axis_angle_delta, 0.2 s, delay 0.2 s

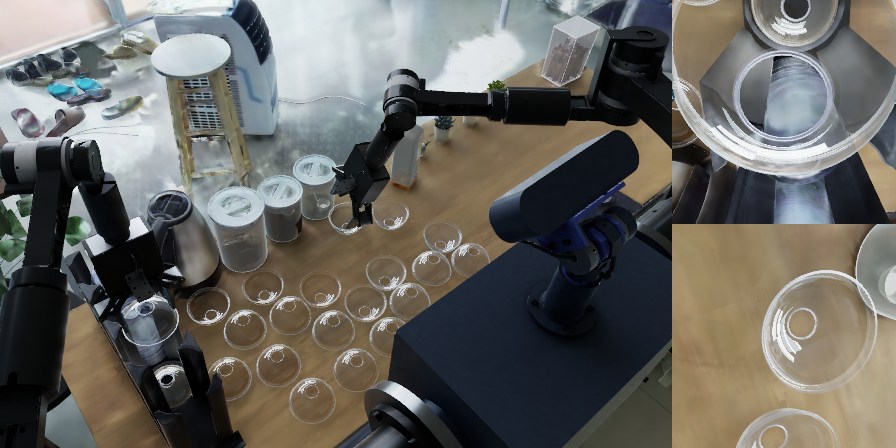R 584 -185 152, 36 8 -93, 91 -25 33, 83. L 505 305 280, 2 2 -100, 5 100 2, 75. Camera -120 393 1114, 53 -42 -74, -62 -79 0

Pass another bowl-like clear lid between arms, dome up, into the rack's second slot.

right position: 0.0 -0.4 -0.7; rotation: -0.80 -0.02 0.60 6.6; gripper: 8.4
left position: -0.1 0.3 -0.1; rotation: -0.75 -0.65 0.14 0.2; gripper: 7.4
